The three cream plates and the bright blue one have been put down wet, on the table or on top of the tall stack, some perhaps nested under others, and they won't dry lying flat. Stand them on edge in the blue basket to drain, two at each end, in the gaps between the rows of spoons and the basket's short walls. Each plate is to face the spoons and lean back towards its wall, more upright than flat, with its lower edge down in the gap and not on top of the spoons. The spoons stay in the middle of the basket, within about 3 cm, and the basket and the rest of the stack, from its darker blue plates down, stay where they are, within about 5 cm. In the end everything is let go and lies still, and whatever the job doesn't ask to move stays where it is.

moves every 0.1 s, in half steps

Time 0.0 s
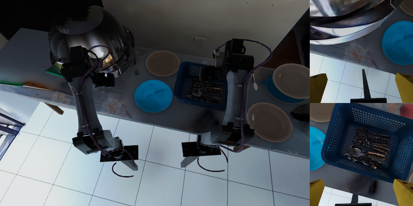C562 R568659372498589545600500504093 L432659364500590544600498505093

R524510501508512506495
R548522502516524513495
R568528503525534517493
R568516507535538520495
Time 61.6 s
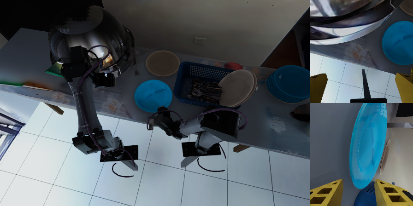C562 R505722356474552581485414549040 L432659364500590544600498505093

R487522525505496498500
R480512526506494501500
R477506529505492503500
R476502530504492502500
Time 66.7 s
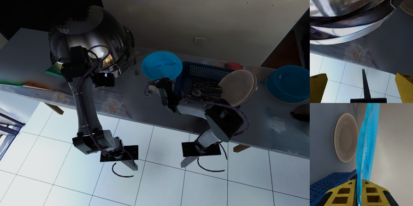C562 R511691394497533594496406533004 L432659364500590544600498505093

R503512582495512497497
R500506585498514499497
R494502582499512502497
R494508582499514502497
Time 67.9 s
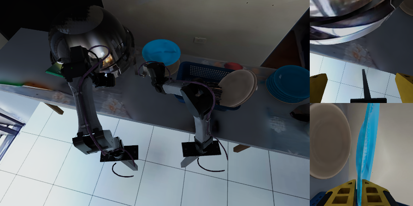C562 R505693424513531594502405531004 L432659364500590544600498505093

R514520521492510498497
R515518519492508498497
R515518519494508499497
R515518519494510499497
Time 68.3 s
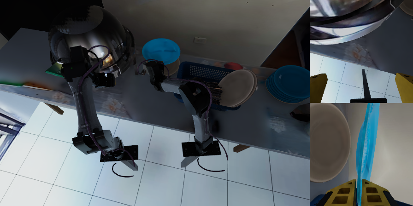C562 R505694427515531594502405531004 L432659364500590544600498505093

R515520514494508499497
R518518509492508498497
R518516505492506498497
R519514503494506499497
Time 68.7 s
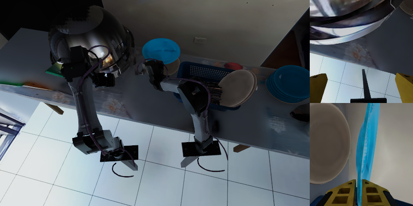C562 R504694428516531594503405531004 L432659364500590544600498505093

R519514503494504499497
R519516503494504499497
R517516502494504499497
R509512500494502499497
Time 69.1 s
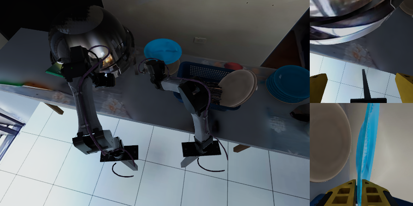C562 R507695429518533593503406533004 L432659364500590544600498505093

R501508498
R496504498
R496498500
R495496502
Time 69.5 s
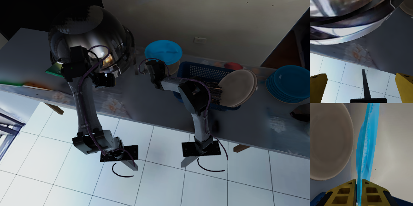C562 R507696428519535592503406535004 L432659364500590544600498505093

R495496502
R496498500
hold
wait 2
R499528511
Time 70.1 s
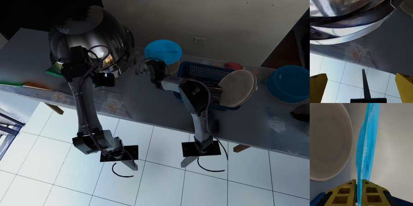C562 R507696429519534592503406534004 L432659364500590544600498505093

R502556523
R500562527
R504568529501500503497
R504558529504502504497
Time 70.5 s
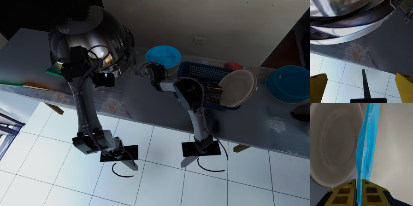C562 R507710431520538590501408539004 L432659364500590544600498505093

R502550523508500506497
R500550518507500508497
R501540512509500509497
R501532507507500508497
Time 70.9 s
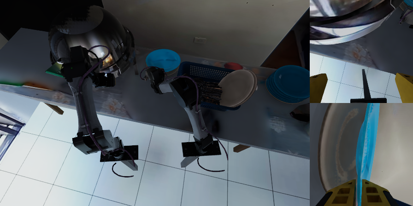C562 R507719433520538590502408539004 L432659364500590544600498505093

R504524504508500506497
R505520503506500505497
R504514500499498506514
R507514499492494507506
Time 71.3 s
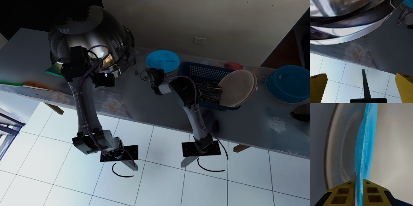C562 R507721433519537591504407537009 L432659364500590544600498505093

R507510495482492509520
R507506490472488511513
R505500478471488508517
R504500466470488505508
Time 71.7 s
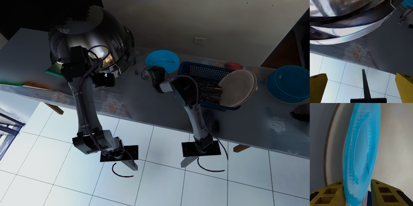C562 R507722434514544589507410543030 L432659364500590544600498505093

R501502458477492502511
R500504455479494501508
R500504455485494499500
R505506460485496499500
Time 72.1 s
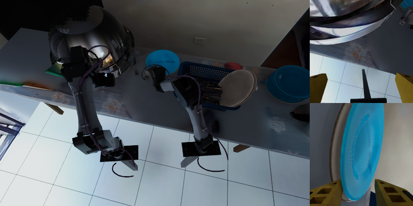C562 R507722431513549586509413548040 L432659364500590544600498505093

R502508461487494498500
R500510460488494496500
R501514458488494496500
R500516460488494496500
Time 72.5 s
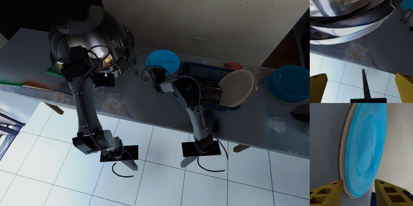C562 R507723429513550586508413549040 L432659364500590544600498505093

R502512465490496497500
R504508470492496498500
R505506473492496498500
R505504473493496496500
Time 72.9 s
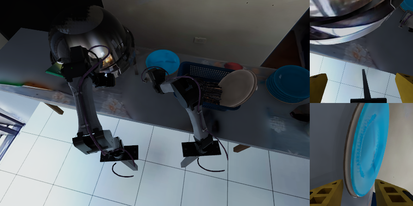C562 R507724428513550585508414550040 L432659364500590544600498505093

R505504473493496496500
R504502475493496496500
R504502479495496497500
R502500487494496499500
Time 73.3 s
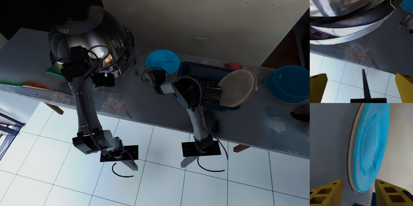C562 R507723426512551585508414550040 L432659364500590544600498505093

R502506492494498499500
R501508494495498497500
R502510496
R501506498
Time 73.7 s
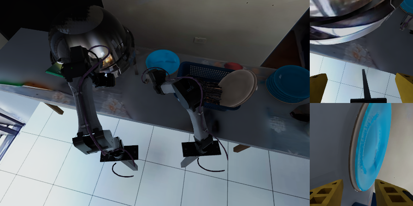C562 R507723425512553584507415552040 L432659364500590544600498505093

R501506498
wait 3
R497508505
R495512511503500499500
R494516517505500498500
R495518524507500499500
R496518534507500499500
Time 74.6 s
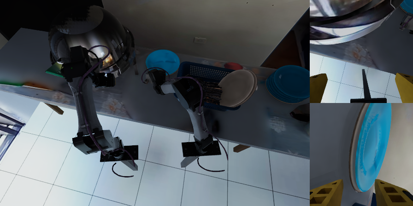C562 R507724426512552584506415552040 L432659364500590544600498505093

R499518542507500499500
R500514549507500499500
R502508555509500500500
R505504556516502499500
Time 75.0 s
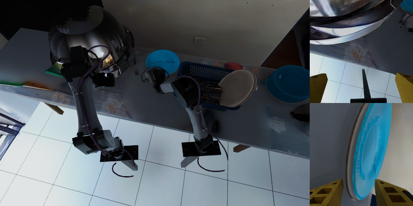C562 R507725430511551585505414550040 L432659364500590544600498505093

R505502552521502497500
R504500549529500496500
R505492552533502497500
R509488545528504498482
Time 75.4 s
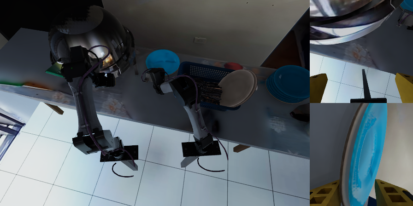C562 R506726434510544589503410544036 L432659364500590544600498505093

R512486538522506500482
R512480533518508500475
R513480531517508502485
R513478531515508501486
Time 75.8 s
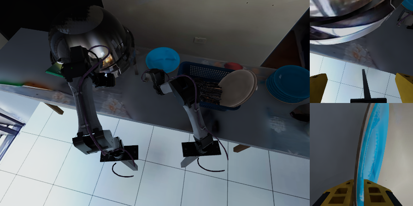C562 R506726435510541590502409542009 L432659364500590544600498505093

R514478530514508503492
R512468526513508502492
R512458524513508502492
R511436519513508502492
R512414513513508502492
R512416513513508502492
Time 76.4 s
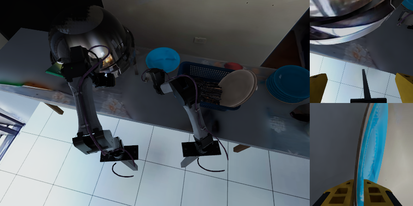C562 R506724434510543590501410543008 L432659364500590544600498505093

R510420516514508503493
R508428520518508505493
R507432521520508505493
R507432521520508505493
R507432521520508505493
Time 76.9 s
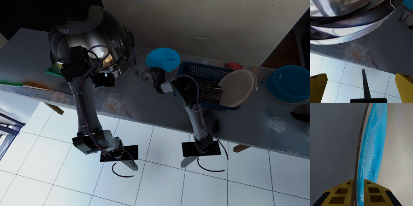C562 R506723434510544589500410544008 L432659364500590544600498505093

R507434521520508505493
R504436522520508505493
R503442521519506507493
R501450521517504506493
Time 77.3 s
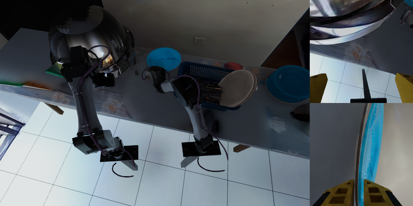C562 R508720434513542590500409542008 L432659364500590544600498505093

R497458519514504507493
R495468515512502508493
R494480508508500506493
R494492504504498504493
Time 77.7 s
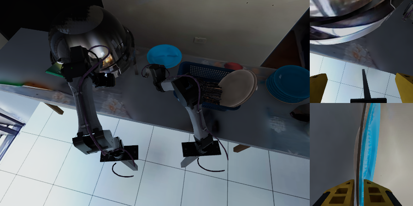C562 R508715437513537592503407537008 L432659364500590544600498505093

R496500500
R496506498
R497508496
R497508496
R497508496
R497508496
R497508496
R497508496
R497508496
R499508497
R499508497
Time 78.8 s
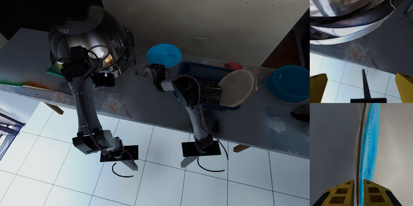C562 R507714437513536592503407536008 L432659364500590544600498505093

R506464505501500503493
R517422515503500504493
R529390508501504507493
R540366500499510511493
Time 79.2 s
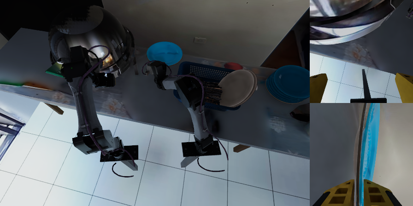C562 R509706437512536592505407536008 L432659364500590544600498505093

R547368472490516515493
R550388445478520516493
R557418417465522516493
R565444398454526515493
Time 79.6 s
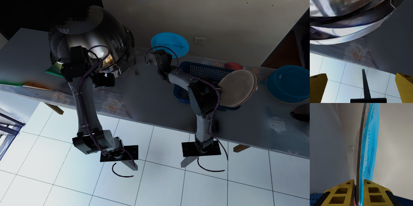C562 R515682431514540591520409537008 L432659364500590544600498505093

R571462386448528514493
R575470379445528512493
R575470374444530514493
R575468372444530514493
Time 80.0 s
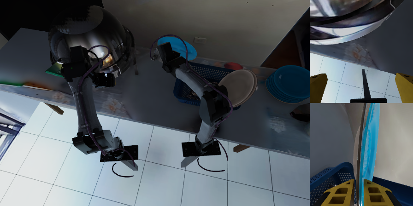C562 R523670416518557580535420549008 L432659364500590544600498505093

R575472379447532516493
R574480385449532517493
R566492401454532520493
R557502414459532524493
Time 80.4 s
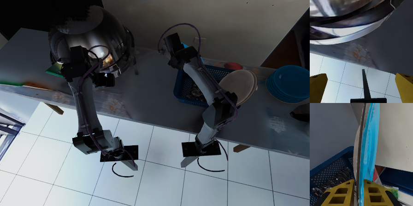C562 R531660404517570569554434553008 L432659364500590544600498505093

R546510431464534527493
R536512442470534529493
R529510452475534532493
R525508459477534533493
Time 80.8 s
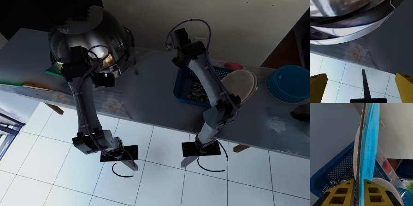C562 R534657399513577563573450546008 L432659364500590544600498505093

R524506461478536534493
R524504461480536535493
R523506462480536535493
R522508462479534537493
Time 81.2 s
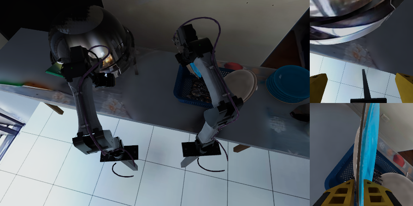C562 R537653397507579560589468533008 L432659364500590544600498505093

R520504461479534537493
R519500462481534538493
R517500462483532538493
R514500462482532540493
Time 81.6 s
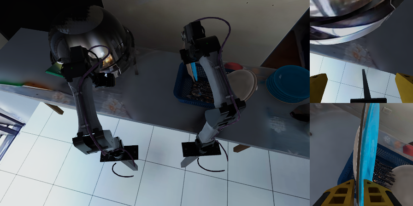C562 R539650396500580560598487517008 L432659364500590544600498505093

R513502462482532540493
R510500462481532542493
R509502464481530542493
R508500466482530545493
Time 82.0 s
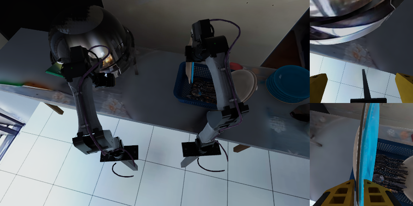C562 R542646394494580560600508500008 L432659364500590544600498505093

R504506470482520531493
R497514474481510520493
R491520478481502511493
R492524480481498506493
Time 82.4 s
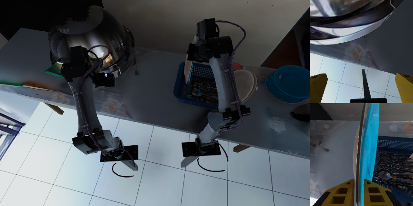C562 R542645392490579561598518492008 L432659364500590544600498505093

R494524481483498503493
R496524482483496503493
R497524483484498501493
R497520487487498500493
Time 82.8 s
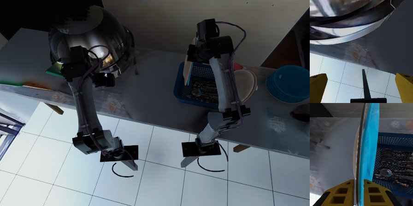C562 R542645390489581558598520492008 L432659364500590544600498505093

R499518493489498499493
R500514500492500498493
R500514504
R501512507
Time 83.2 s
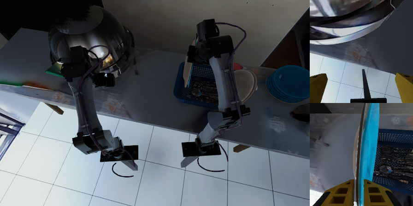C562 R542646389488582555598520492008 L432659364500590544600498505093

R501510507
R500506504
R501504503
hold
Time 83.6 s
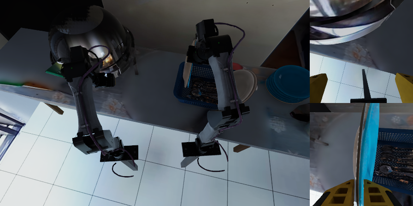C562 R542647390489583554598519491008 L432659364500590544600498505093

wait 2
R506520505497502501493
R510540512494502504493
R514568516490502506493
R512578517490502511493
R503554513496498512493
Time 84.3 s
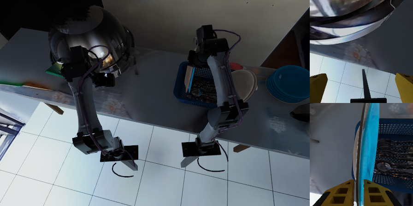C562 R545660392491589545597518485008 L432659364500590544600498505093

R497534510504496511493
R493520510510494512493
R493522510509494509493
R493510501508494506493
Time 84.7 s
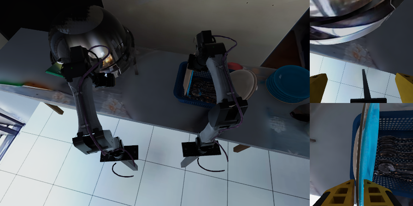C562 R546668394488589543596521484008 L432659364500590544600498505093

R494504499509494504493
R494502499511494505493
R495504497509494504493
R496502496506494505493
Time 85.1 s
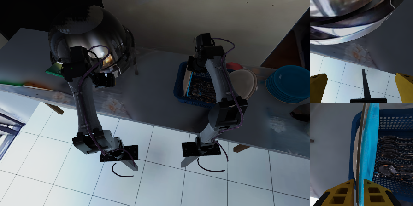C562 R546672395488589544596521484008 L432659364500590544600498505093

R494498495506494505493
R494500495506494505493
R495504493507494504493
R496500491505494503493
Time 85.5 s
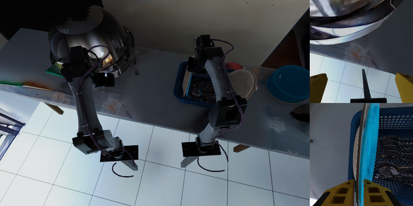C562 R546675395487589543596522484008 L432659364500590544600498505093

R496492491507494504493
R496484491507494504493
R494486490507494504493
R495486488507494504493
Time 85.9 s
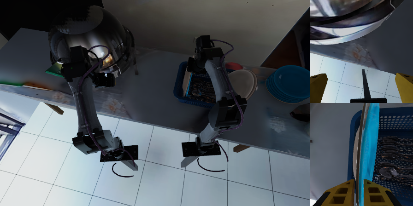C562 R546675396487589544596522484008 L432659364500590544600498505093

R493486487507494504493
R495486488504496504493
R496488494
R496496498
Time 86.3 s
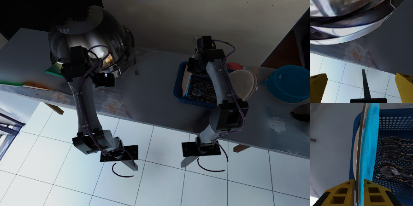C562 R546673394485588546596524486008 L432659364500590544600498505093

hold
hold
hold
hold
R496504503499500497518
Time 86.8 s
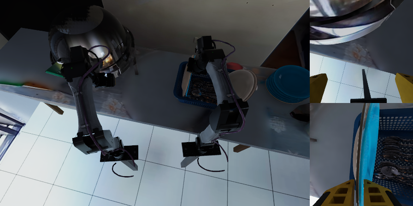C562 R545673394484587546596524487009 L432659364500590544600498505093

R491504504500500496518
R470512510500500482516
R453528505493502470500
R438542507491504455500
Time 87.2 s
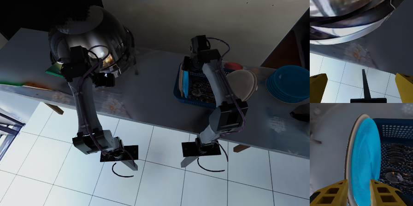C562 R538670396486584552598520493026 L432659364500590544600498505093

R444554514490510448500
R460572518490516439500
R474578516490518435500
R487564509495518435505
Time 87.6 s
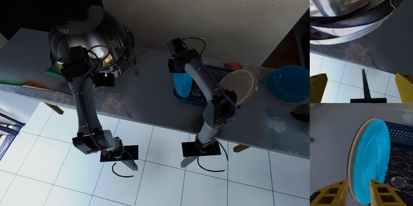C562 R525676399503584554600499495027 L432659364500590544600498505093

R495546502499516439505
R502506483503516450510
R506472470506514461508
R513438453507512468506
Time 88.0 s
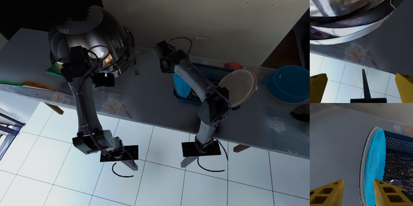C562 R519673400515579560599487493038 L432659364500590544600498505093

R517422439506510470500
R528448445498510472500
R536478455493510474500
R544510466488512474500
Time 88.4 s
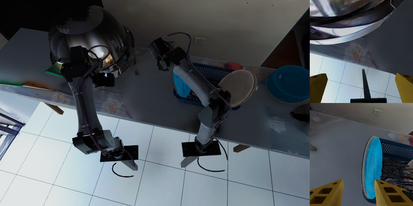C562 R516661396516573567599485493039 L432659364500590544600498505093

R540524473484512474500
R534526477486510475500
R533524479487510478500
R528524480488508479500
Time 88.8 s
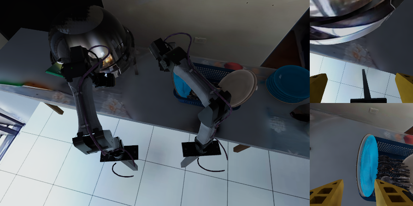C562 R519661394521573565598481489039 L432659364500590544600498505093

R522524484487506482500
R515522488488502485500
R507520490489500490500
R503514495492500494500
